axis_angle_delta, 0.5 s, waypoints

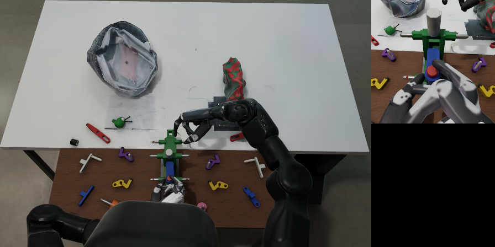R 485 -8 186, -74 62 -26, 65 76 0, 33, tips -75 87 152, -81 139 161, -83 101 130, -110 121 131, -96 103 84. L 372 18 130, 82 8 -57, 10 -99 0, 22, tips 65 98 154, 69 143 159, 74 111 130, 101 133 132, 88 112 84. Camera 28 -40 1102, 49 2 -87, 5 -100 1

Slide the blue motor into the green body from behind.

right position: 0.0 0.0 -0.1; rotation: 0.47 0.32 0.82 0.4; gripper: 3.9; thumb: 0.0 0.1 0.0; index: 0.0 -0.1 0.0
left position: 2.2 0.5 0.2; rotation: 0.70 -0.30 0.64 1.2; gripper: 0.0; index: 0.0 0.0 0.0
